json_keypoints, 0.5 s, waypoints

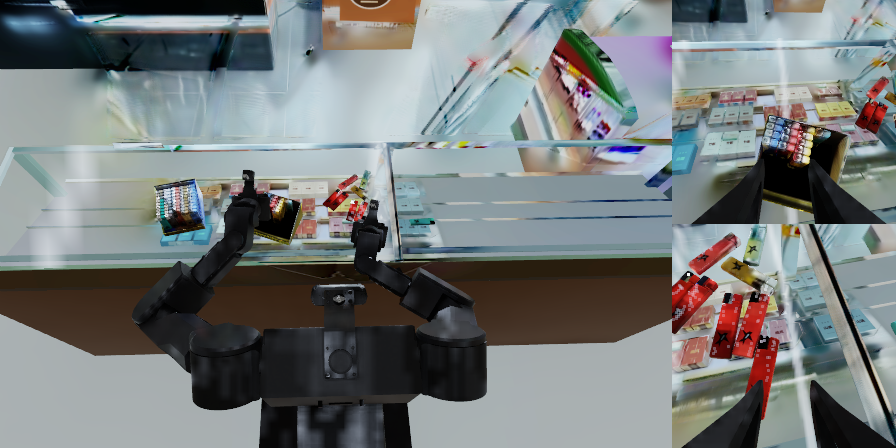R 481 -118 53, 69 -15 -71, -21 -98 0, 35. L 510 208 179, 76 -14 -64, -12 -99 7, 33. Camera -146 20 1181, 49 -2 -87, -3 -100 1
{"right": {"points": [398.2, -100.6, 137.8, 487.2, -91.7, 53.2, 475.5, -145.2, 53.0]}, "left": {"points": [419.1, 224.8, 255.1, 506.9, 182.1, 180.6, 513.1, 234.3, 176.7]}}

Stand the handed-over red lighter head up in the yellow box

{"right": {"points": [400.5, -93.5, 127.0, 489.2, -84.8, 42.0, 477.0, -139.1, 42.0]}, "left": {"points": [419.3, 224.7, 255.1, 506.9, 181.3, 180.5, 513.2, 234.8, 176.3]}}
